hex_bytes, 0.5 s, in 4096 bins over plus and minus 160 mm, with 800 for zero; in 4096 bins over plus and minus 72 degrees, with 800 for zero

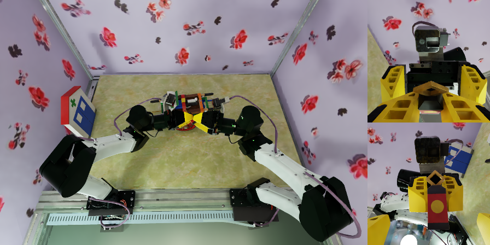R 48 569 338, -98 2 20, 9 94 34, 93. L 21 571 352, 99 -12 8, -8 -93 -35, 19. Camera 847, 0 86 50, 100 0 0

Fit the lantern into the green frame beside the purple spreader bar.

9808CD60B77384277300E7F47D06718447E085BFFF
